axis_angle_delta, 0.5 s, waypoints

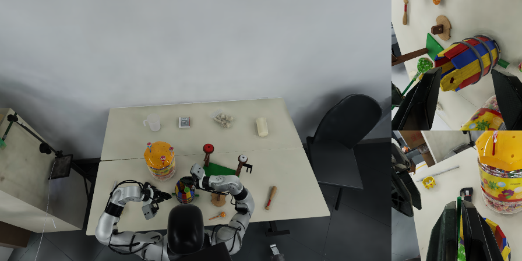R 265 25 234, 26 91 -33, 89 -35 -28, 3. L 202 104 186, 5 -68 -73, 0 73 -68, 47. Camera -106 -13 1159, 57 -3 -82, -5 -100 0

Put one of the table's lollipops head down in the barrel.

right position: 1.4 0.4 -2.1; rotation: -0.35 -0.66 -0.66 19.6; gripper: 0.0
left position: 2.1 1.4 -3.4; rotation: 0.10 0.69 0.72 24.3; gripper: 4.7
